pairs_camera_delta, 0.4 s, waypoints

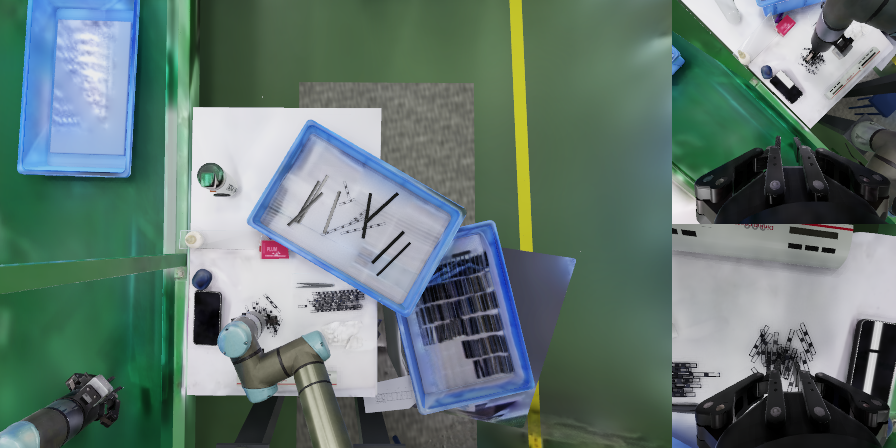R -232 282 1271, 0 4 100, -100 8 0, 22. L -515 375 959, -1 4 100, 69 72 -2, 23. Camera 1323, 0 -4 -100

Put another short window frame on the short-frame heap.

R: position x=+11 y=-19 z=-59 rotation rx=+0.1 ry=+0.1 rz=-0.5 grip=+1 | L: position x=+0 y=+0 z=+0 grip=-1
